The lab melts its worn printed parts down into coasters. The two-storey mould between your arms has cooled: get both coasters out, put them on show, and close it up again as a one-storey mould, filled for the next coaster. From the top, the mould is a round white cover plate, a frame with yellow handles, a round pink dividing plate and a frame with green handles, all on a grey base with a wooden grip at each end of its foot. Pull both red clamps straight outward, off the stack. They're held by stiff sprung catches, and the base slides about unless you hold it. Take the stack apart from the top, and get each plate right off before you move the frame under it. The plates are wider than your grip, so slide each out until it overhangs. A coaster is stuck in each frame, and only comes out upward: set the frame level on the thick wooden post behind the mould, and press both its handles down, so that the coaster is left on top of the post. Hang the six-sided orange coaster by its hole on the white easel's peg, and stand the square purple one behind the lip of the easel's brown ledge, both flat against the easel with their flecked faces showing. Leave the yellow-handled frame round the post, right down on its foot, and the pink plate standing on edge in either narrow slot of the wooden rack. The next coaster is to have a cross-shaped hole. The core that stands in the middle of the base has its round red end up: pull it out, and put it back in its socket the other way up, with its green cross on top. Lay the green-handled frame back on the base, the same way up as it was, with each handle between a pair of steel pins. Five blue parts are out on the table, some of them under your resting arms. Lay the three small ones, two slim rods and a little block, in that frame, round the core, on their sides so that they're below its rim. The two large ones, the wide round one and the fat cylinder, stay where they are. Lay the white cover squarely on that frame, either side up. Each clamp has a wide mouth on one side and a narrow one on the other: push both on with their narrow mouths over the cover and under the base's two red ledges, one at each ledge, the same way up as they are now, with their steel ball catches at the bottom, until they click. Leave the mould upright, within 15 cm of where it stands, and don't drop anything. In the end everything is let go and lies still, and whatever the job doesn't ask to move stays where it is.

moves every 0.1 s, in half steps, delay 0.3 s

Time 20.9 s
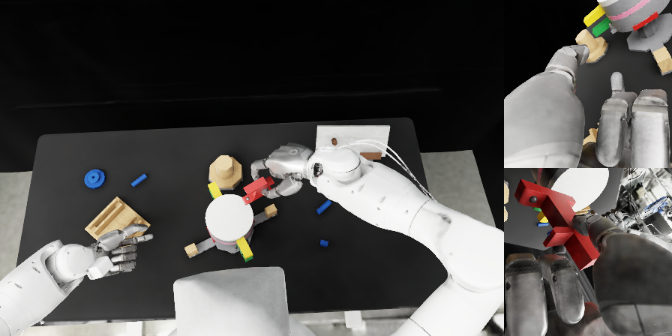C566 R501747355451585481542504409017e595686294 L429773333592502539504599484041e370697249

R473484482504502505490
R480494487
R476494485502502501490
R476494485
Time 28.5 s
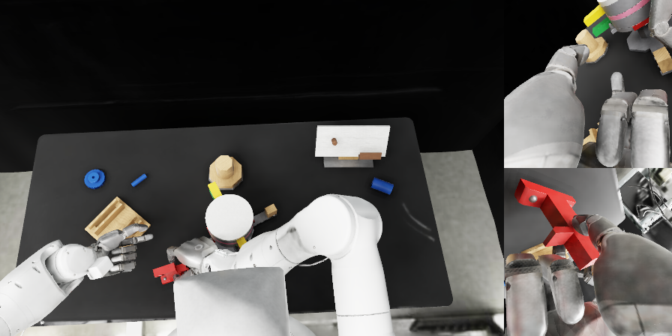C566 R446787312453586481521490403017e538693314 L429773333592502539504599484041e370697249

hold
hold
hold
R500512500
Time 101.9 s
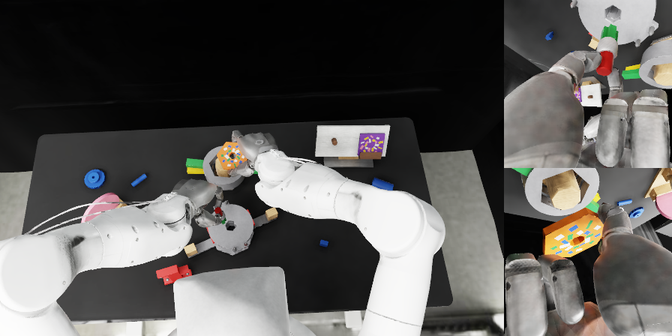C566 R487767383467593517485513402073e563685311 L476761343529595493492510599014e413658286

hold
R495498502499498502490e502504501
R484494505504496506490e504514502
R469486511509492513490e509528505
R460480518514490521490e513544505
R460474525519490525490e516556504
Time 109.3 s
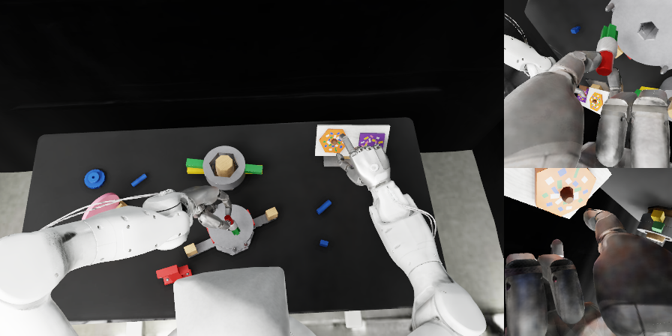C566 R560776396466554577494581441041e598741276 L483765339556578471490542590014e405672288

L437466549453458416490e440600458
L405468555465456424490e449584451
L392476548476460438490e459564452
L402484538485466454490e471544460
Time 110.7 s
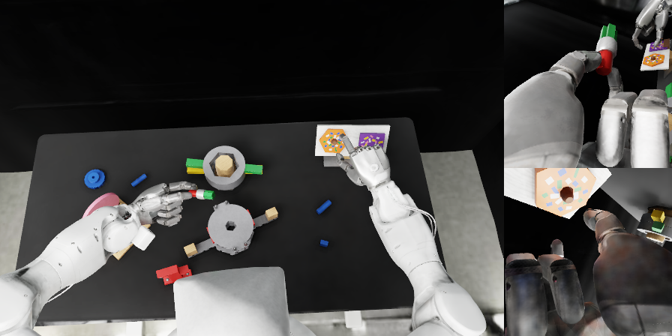C566 R559776396465554577494581441041e597741277 L460754353595468497528579555014e383707275

R252414375500432536500e482492531
R276412350498432535500e481490533
R314416340495438531500e483490529
R369432361494452526500e485490524
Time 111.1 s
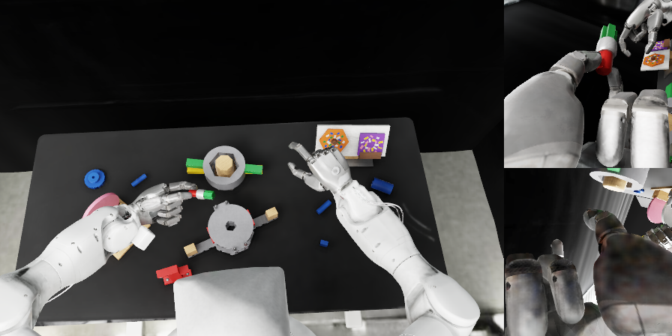C566 R518764381431543558499580440041e595740281 L460754353595468497528579555014e383707275

R427458413496470516500e490494515
R475484469500488504500e496498507
R496498495
hold
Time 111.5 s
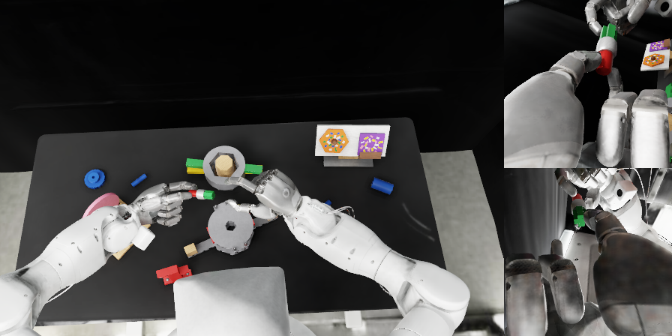C566 R483749351406527523507578438041e592739286 L460754353595468497528579555014e383707275

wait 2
R493502501
R486504502
R485504503
R487504504
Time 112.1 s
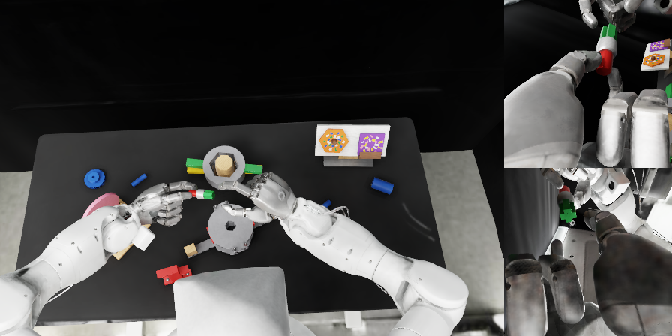C566 R481747349405526520508579439041e591739287 L460754353595468497528579555014e383707275

R487502503e488522494
R488502501e488524489
R488506501
R490504502
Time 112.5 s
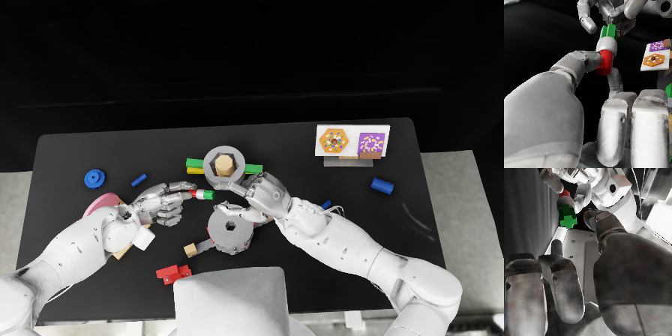C566 R478748349405526520508579439041e589740288 L460754353595468497528579555014e383707275

R492502503
R492502503
R492502503e490516493
R493502501e491518491
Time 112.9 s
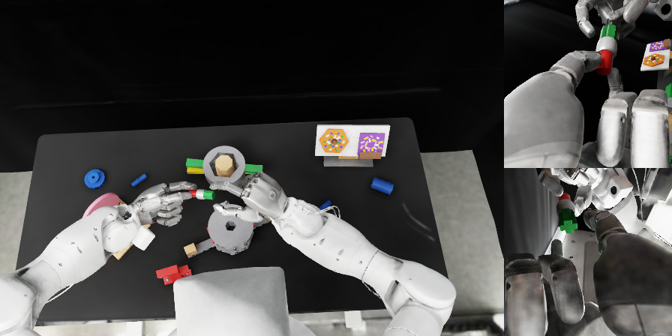C566 R476749350405526520508579439041e586743287 L460754353595468497528579555014e383707275

R491504500
R492502503
R492502503
R492502503
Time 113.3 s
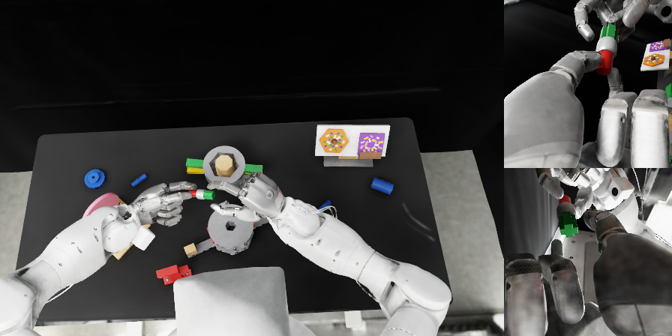C566 R474749350405526520508579439041e585745287 L460754353595468497528579555014e383707275

R493502501
R495502502e493514492
R497502501498502499460e496512491
R498502499498502499460
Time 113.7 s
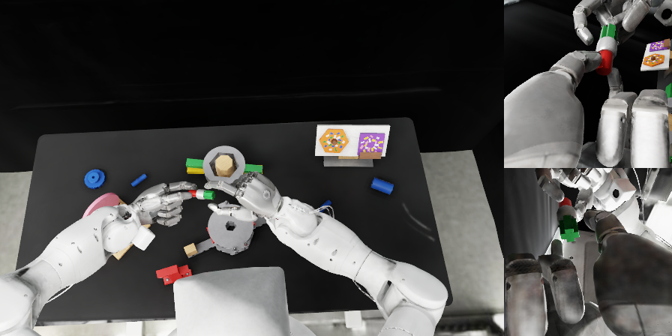C566 R472750350405526520508579439041e583746287 L460754353595468497528579555014e383707275

R500500500500500500488
R502500501500500500488
R502500501500500500488
hold
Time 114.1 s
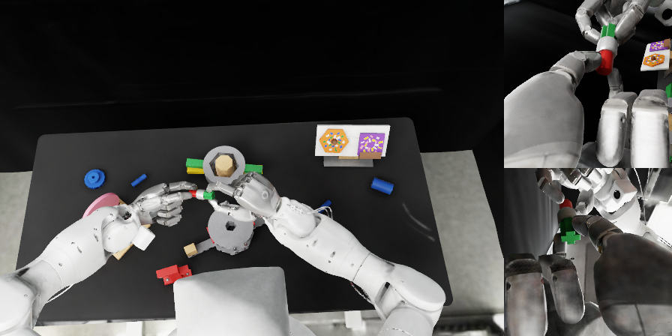C566 R472750350406526521508578438015e582747287 L460754353595468497528579555014e383707275

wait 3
L500500500500498500524
L500500500500498500524
L500500500500500500517
hold
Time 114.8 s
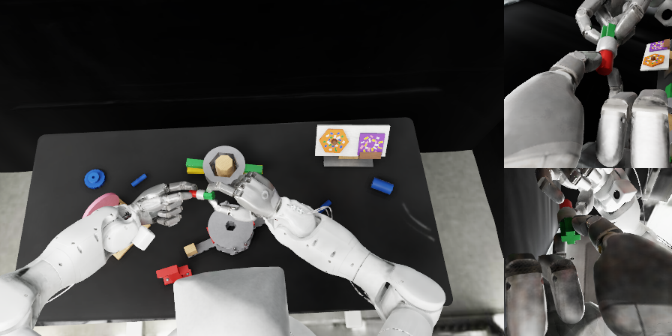C566 R472750350406526520508578438015e582747287 L460754353595468498528579555014e383707275

hold
hold
hold
L491498509
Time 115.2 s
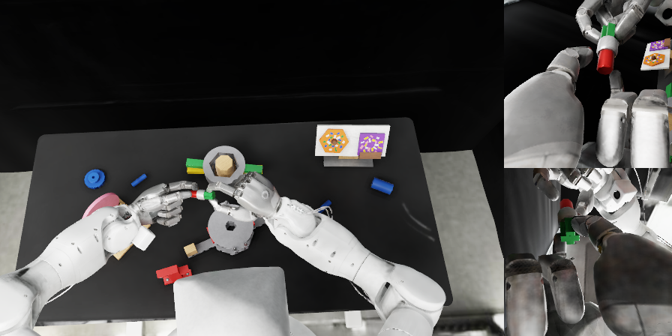C566 R472750350406526520508578438014e582747287 L460754353595468498528579555032e383707275

L481498515
L480496517
L479496519
L480496517
L489498508
L469462509500500500509
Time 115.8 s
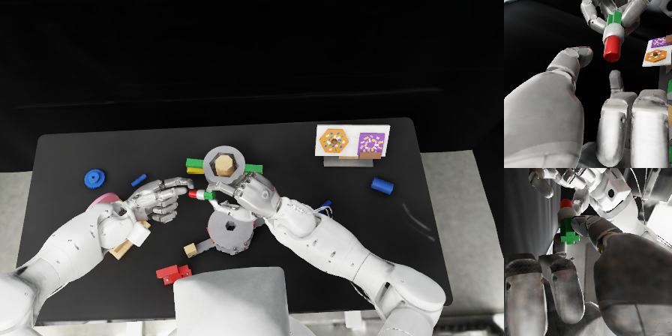C566 R472750350406526520508578438014e582747287 L456753357595468498528579555032e383707275

L444426514500500500509
L459448510502500501505
L490488502
hold
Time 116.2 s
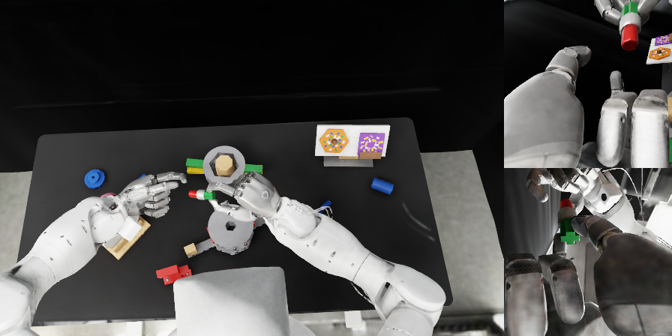C566 R472750350406526520508578438014e582747287 L450748359595468498528579555038e382706275

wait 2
L503504499e501500503
L509518500502504510500e505500507
L520534501502508521500e511498517
L529550501504512531500e517494524
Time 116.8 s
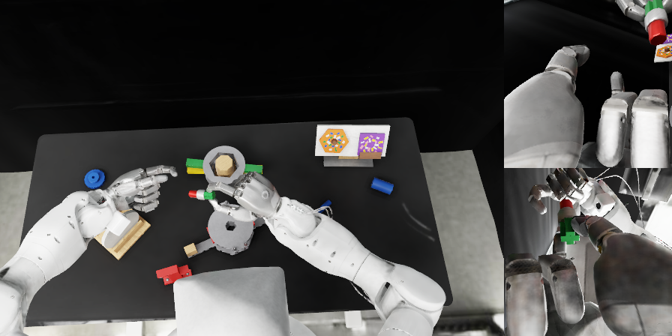C566 R472750350406526520508578438014e582747287 L447744360595468498528579555040e381703273

L531564500509514540500e523494530
L530572502511518548500e527492534
L524578506515520555500e534490540
L516580513520522557500e539486542
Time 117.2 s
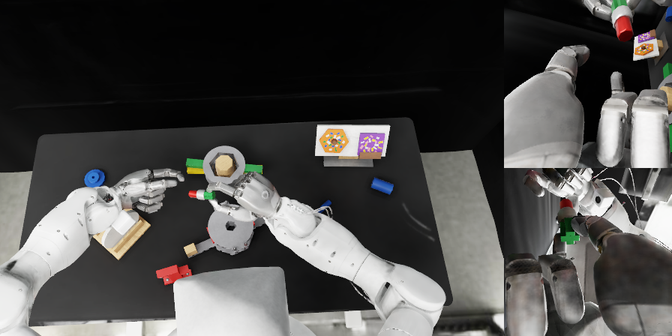C566 R472750350406526520508578438014e582747287 L451753359599487490516581556040e384702277

L506578519523524561500e543486542
L498568526526526563500e546484542
L489558535531526563500e550482539
L483544547534528565500e551480537
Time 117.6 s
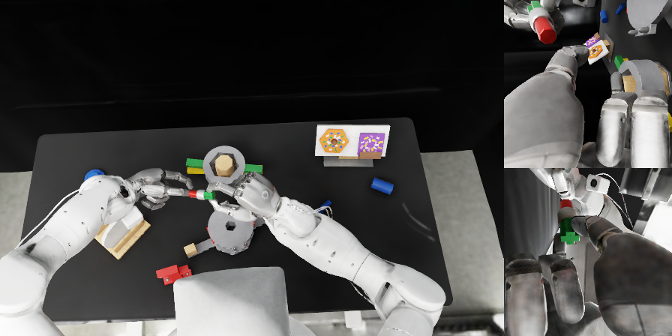C566 R472750350406526520508578438014e582747287 L455771361592530476492575565040e391700285

L481528555538530562500e552480534
L481512560538530558500e553480529
L481498564537530555500e552480526
L487486565536528548500e549480523
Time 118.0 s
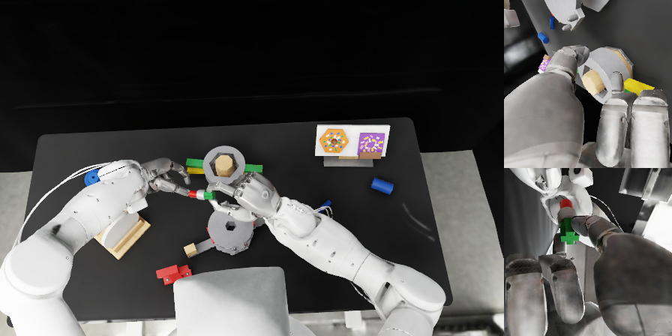C566 R472750350406526520508578438014e582747287 L451783371555580475476544587040e403695293

L493478562533526541500e545482518
L497472555529524535500e537486515
L500474545524520528500e529488510
L502478532519514521500e523490507
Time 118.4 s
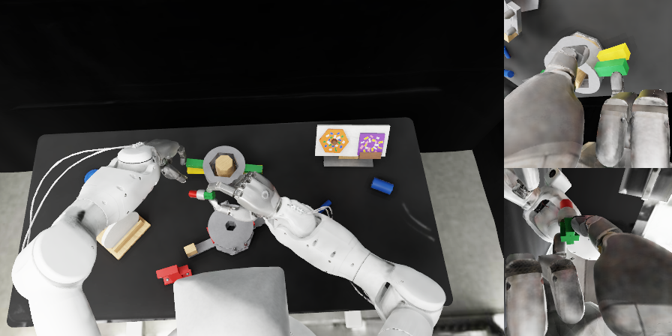C566 R472750350406526520508578438014e582747287 L447782383521597489484515598040e412692298

L504486518510508512500e513494505
L504494506503504504500e506498501
hold
hold
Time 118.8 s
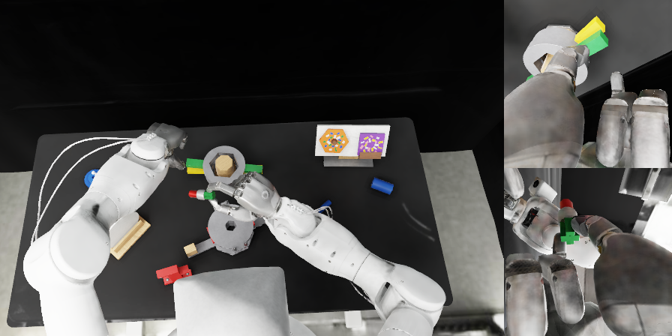C566 R472750350406526520508578438014e582747287 L447777392501600504496496600040e418689300

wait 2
R494498499498500499490e498498504
R479494501491498495490e497488514
R462490499483494489490e493476528
R451488495476492481490e492464538
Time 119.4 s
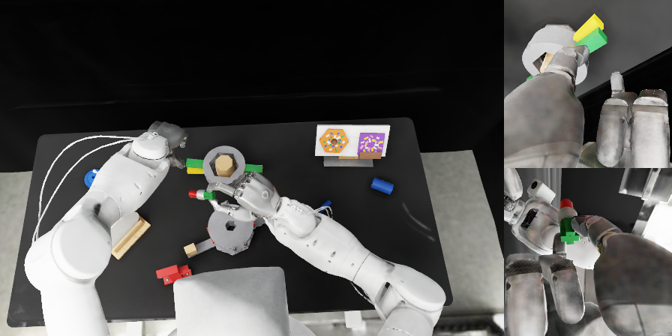C566 R472750351406526520508578438014e582747287 L447777392501600504496496600040e418689300

R443496489471492474490e490450546
R445508481471494465490e490438551
R456524475473496452490e490428551
R477540475475500443490e490418546
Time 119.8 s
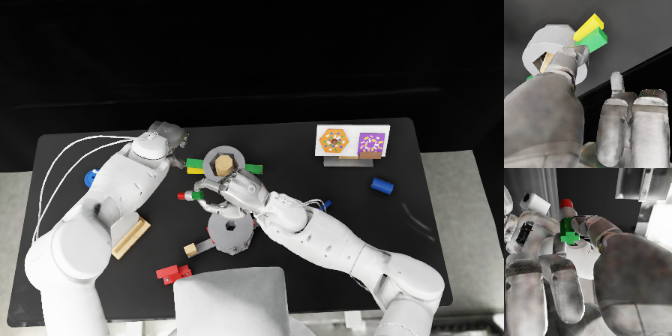C566 R462749349410542509522563426014e581739295 L447777392501600504496496600040e418689300

R502552474481504436490e491412540
R531560480488506431490e492410534
R558558487493508429490e492410525
R579550495499512432490e494416515
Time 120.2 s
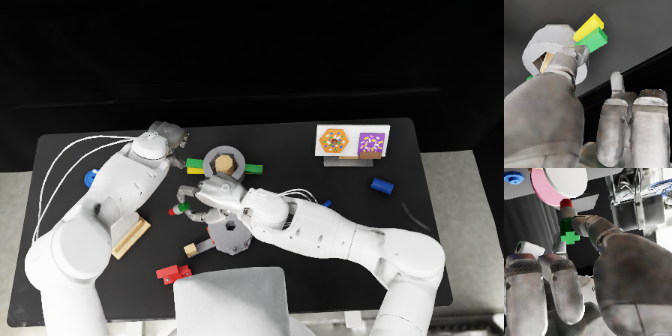C566 R456756344431572499540537416014e579725303 L447777392501600504496496600040e418689300

R587538502504512439490e495424509
R584524507506510449490e498438504
R568514508505508460490e497454501
R540506505503506477490e498472499
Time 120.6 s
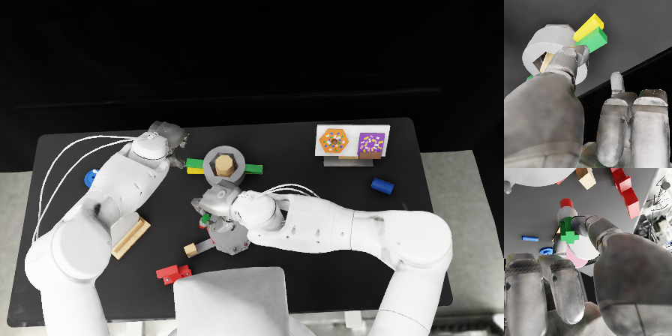C566 R470769342475597498546510412014e577707308 L447777392501600504496496600040e418689300

R515502501502502492490e500490500
hold
hold
hold
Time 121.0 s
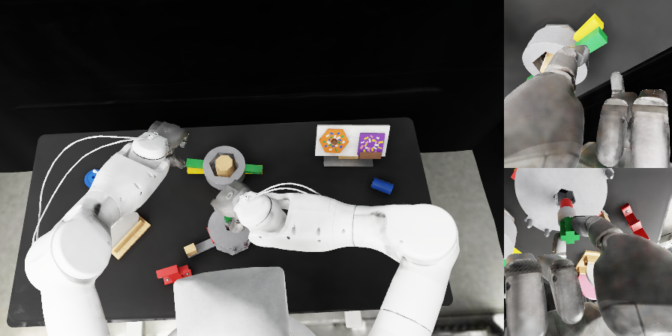C566 R482772343499600502543502410014e577699309 L447777392501600504496496600040e418689300

hold
R500508500
R500516500
R500518500
R500518500
R499514502
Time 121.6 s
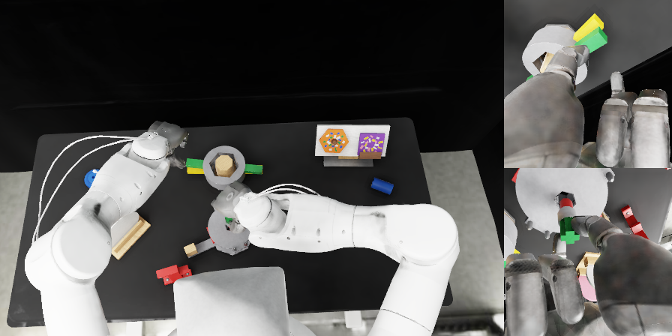C566 R482773343500600502543502410014e577699309 L447777392501600504496496600040e418689300

R498512499
R498514499
R500514500
R500512500
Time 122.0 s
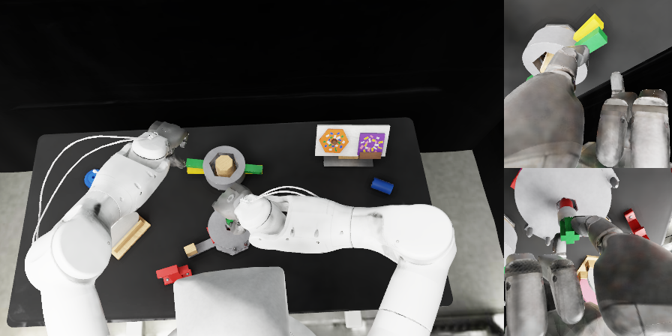C566 R482776343500600502543502410014e576701309 L447777392501600504496496600040e418689300

R498512499e494494504
R498510499e492492503
R499506502
R499506502
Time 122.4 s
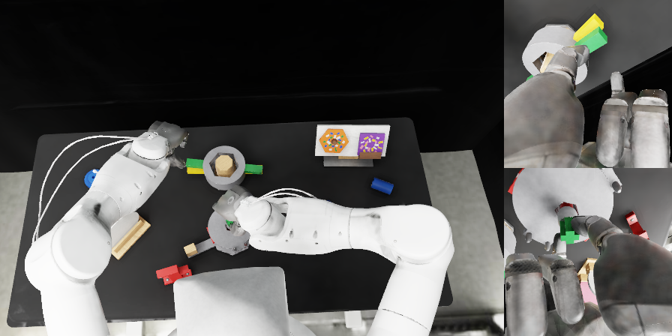C566 R482779343500600502543502410014e576702309 L447777392501600504496496600040e418689300

R498508499
R498508499
R500510500
R500510500
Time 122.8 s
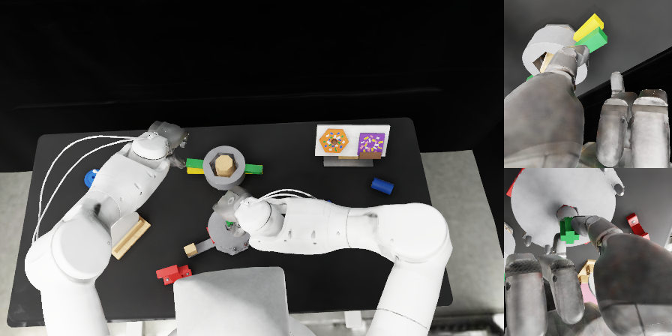C566 R482781343500600502543502410014e575701310 L447777392501600504496496600040e418689300

R500508500
R500508500
R500508500
R500508500
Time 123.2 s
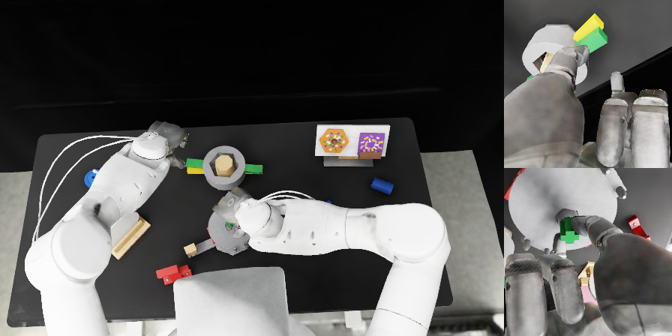C566 R482783343500600502543502410014e574702310 L447777392501600504496496600040e418689300

R500508500
R500506500e495492502
R500504500e495492502
hold
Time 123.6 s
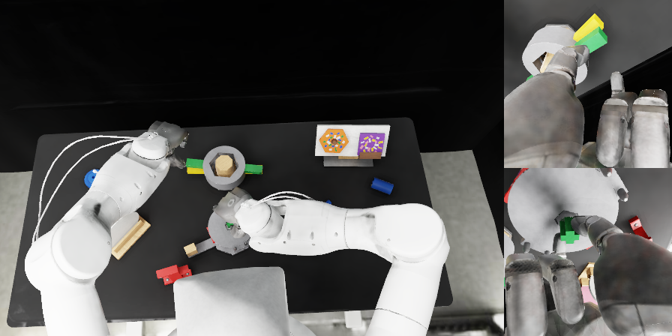C566 R482784343499600502543502410014e574702310 L447777392501600504496496600040e418689300

hold
R501502498500500500523
R501502498500500500523
R499502497500500500516
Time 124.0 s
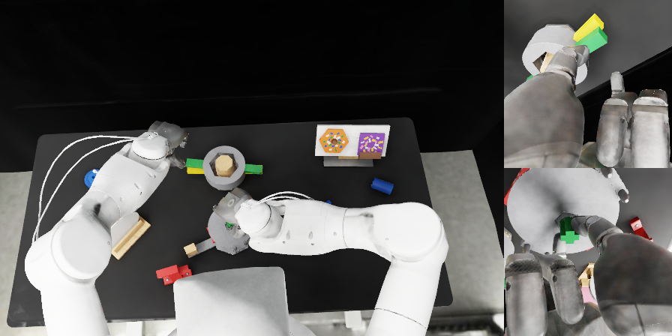C566 R482784343499600502543502410014e573702310 L447777392501600504496496600040e418689300

hold
hold
hold
hold
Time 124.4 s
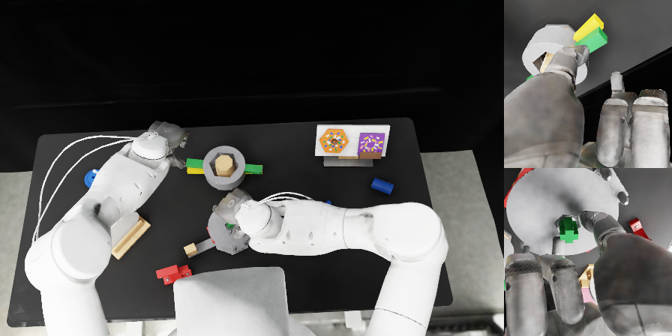C566 R482785343500600502543502410032e573701310 L447777392501600504496496600040e418689300

R500460500500500500508
R500420500500500500508
R491404527492514503500
R482404545485528503500
R477404549483530503500
R475406548482530504500
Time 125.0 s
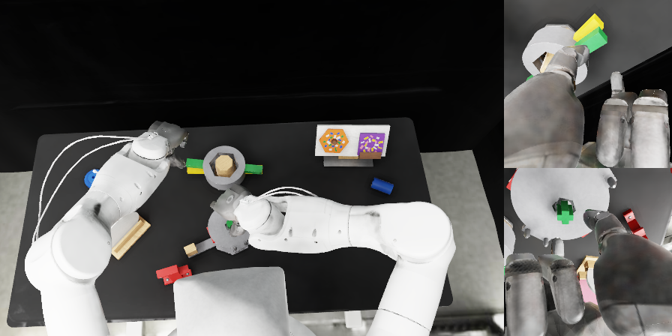C566 R481771345499600498539499408039e574696310 L447777392501600504496496600040e418689300

R475406550482530504500e454438501
R475406548483530503500e446428500
R486442527493516501500
R495486506
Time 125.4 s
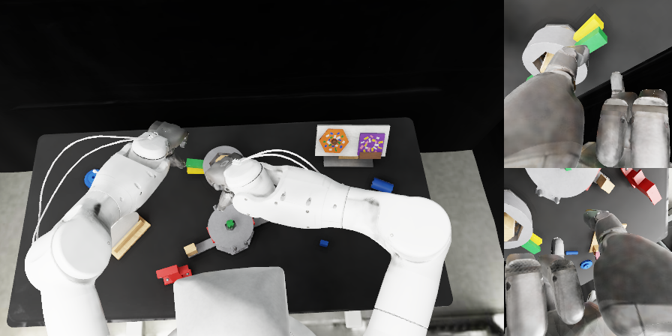C566 R477754354495599487519488403039e570690310 L447777392501600504496496600040e418689300

hold
hold
hold
hold
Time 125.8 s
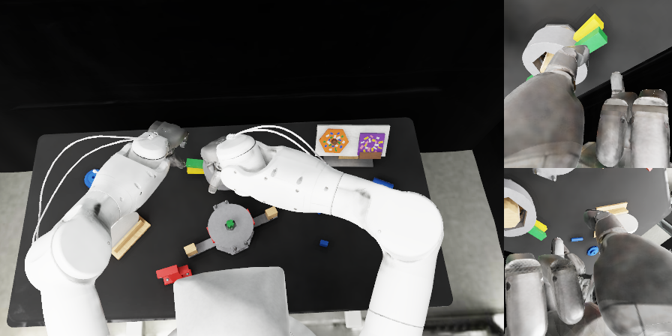C566 R474744359492598482509483402039e564682310 L447777392501600504496496600040e418689300

R526474529490514502500
R549446559482528504500
R534462540490518502500e497474492
R509490509e496482495
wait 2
R501510503e497502501
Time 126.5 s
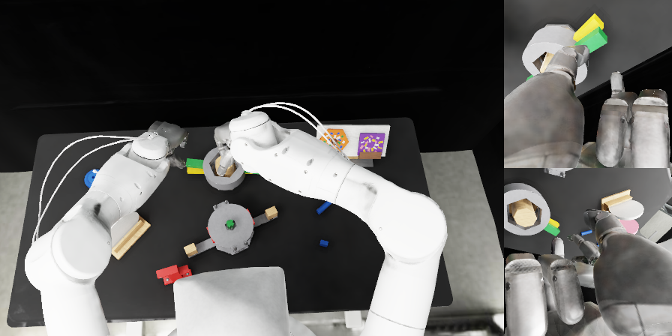C566 R481737366489596475497475403039e564679309 L447777392501600504496496600040e418689300

R503538508493502501500e488506505
R506574514486506502500e477514511
R515604519484508501500e467520512
R523618525484510501500e461526514
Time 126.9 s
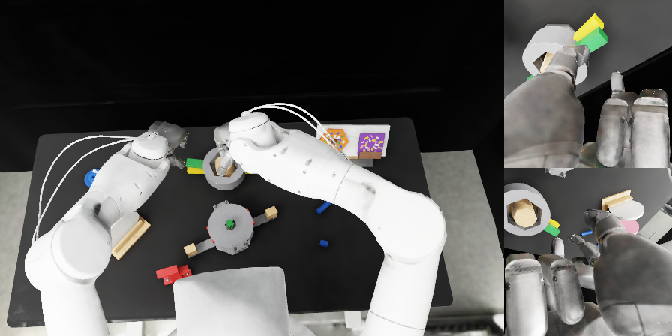C566 R481739367488596474497474403039e563679310 L447777392501600504496496600040e418689300

R532620534488510501500e455530513
R539614538494508499500e453532512
R543598544500508500500e453532509
R542580546506504501500e456530507
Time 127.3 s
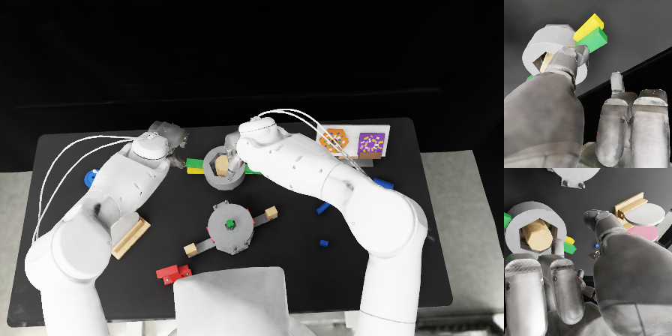C566 R485762372485592465491463407039e556684312 L447777392501600504496496600040e418689300

R535558545510498498500e460528504
R527540539510496498500e465526502
R516524531510496498500e475518501
R509512518507498499500e484510501
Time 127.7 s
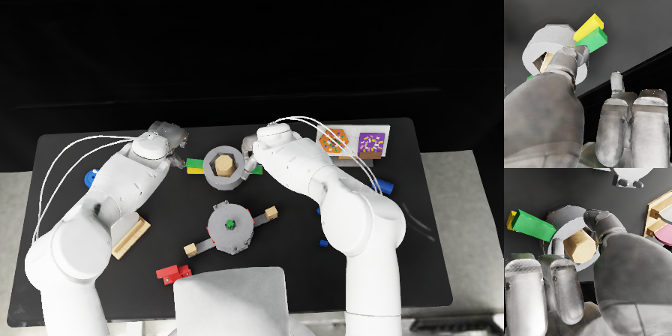C566 R494781382484593467487465407039e547690314 L447777392501600504496496600040e418689300

R502504505e494504499
hold
hold
hold
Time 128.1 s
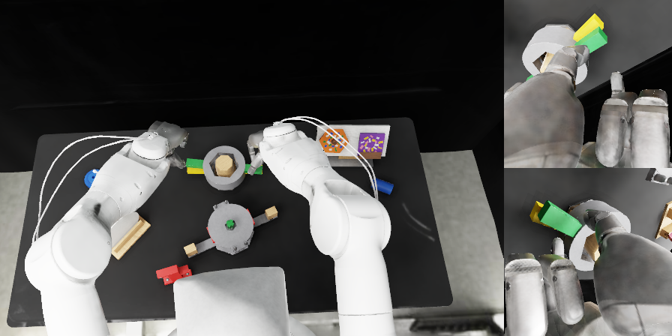C566 R498786387485595472489470405039e542693314 L447777392501600504496496600040e418689300

hold
L514520503501500503500e512516506
L543560504500502504500e536548514
L552570500499504502500e540556514
L531538496e521528506
L505508498
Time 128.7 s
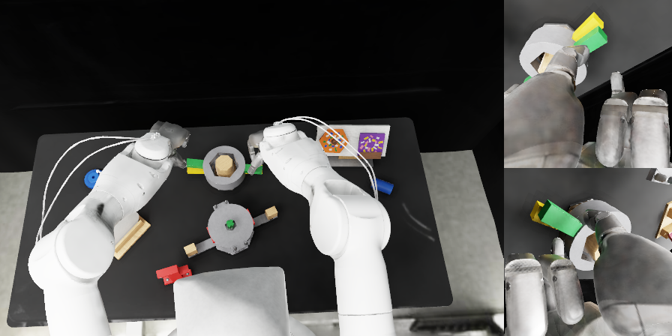C566 R498786387485595472489470405039e542694314 L451782393499600505497495600040e420692301

hold
hold
hold
R500512500 L500512500
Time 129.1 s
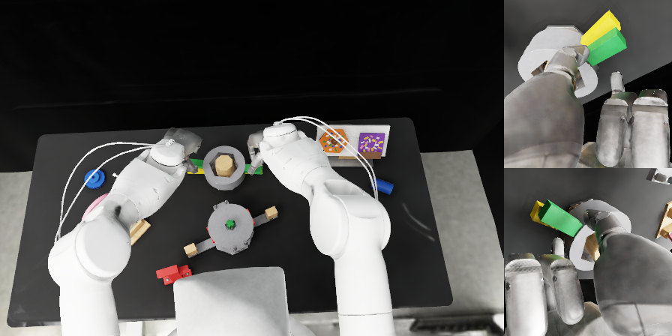C566 R498786387485595472489470405039e541694314 L455787392500600504498496600040e425698302

R500524500 L500524500
R498528499 L501530498
R498528499 L501530498
R499528497 L501530498
R501516498e511522501 L501518498
R500504500500498500460e513514502 L503506499501500503460
